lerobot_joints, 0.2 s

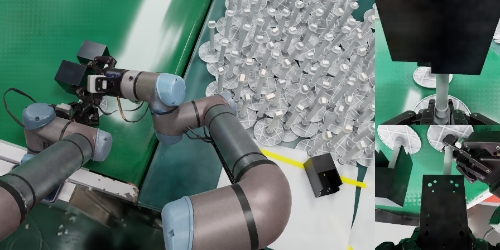R joints 113 -44 82 -185 -40 -32, 619 322 211, 20 92 -34, -98 18 -10, 63. L joints 80 -66 116 -20 90 1, 622 331 40, 85 -15 -50, -18 -98 0, 21. Camera 154 -44 1099, 38 5 -93, 13 -99 0
{"right_j1.pos": 113.0, "right_j2.pos": -43.8, "right_j3.pos": 81.8, "right_j4.pos": -185.0, "right_j5.pos": -39.9, "right_j6.pos": -32.1, "right_grip.pos": 72, "left_j1.pos": 79.9, "left_j2.pos": -66.4, "left_j3.pos": 115.6, "left_j4.pos": -19.7, "left_j5.pos": 90.2, "left_j6.pos": 0.9, "left_grip.pos": 24}

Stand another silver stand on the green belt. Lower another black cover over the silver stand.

{"right_j1.pos": 112.7, "right_j2.pos": -41.6, "right_j3.pos": 81.8, "right_j4.pos": -187.0, "right_j5.pos": -39.7, "right_j6.pos": -32.3, "right_grip.pos": 27, "left_j1.pos": 79.9, "left_j2.pos": -66.4, "left_j3.pos": 115.6, "left_j4.pos": -19.7, "left_j5.pos": 90.2, "left_j6.pos": 0.9, "left_grip.pos": 0}
